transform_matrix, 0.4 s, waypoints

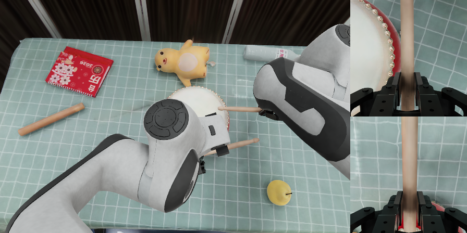R 550 -243 186, 0 12 -99, -100 -5 0, 15. L 394 -54 192, 7 -24 -97, -94 -33 1, 15. Camera 247 1 847, 36 3 -93, 9 -100 1
right matrix: 0.052 -0.999 -0.003 0.550 -0.991 -0.052 0.122 -0.243 -0.122 -0.003 -0.993 0.186; gripper: 0.015
left matrix: 0.323 -0.944 0.069 0.394 -0.914 -0.330 -0.237 -0.054 0.247 0.013 -0.969 0.192; gripper: 0.015

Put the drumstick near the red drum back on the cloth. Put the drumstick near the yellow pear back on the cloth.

right matrix: 0.055 -0.998 -0.008 0.528 -0.989 -0.055 0.139 -0.327 -0.139 0.000 -0.990 0.143; gripper: 0.000
left matrix: 0.546 -0.826 0.142 0.340 -0.802 -0.564 -0.196 -0.099 0.241 -0.007 -0.970 0.139; gripper: 0.000
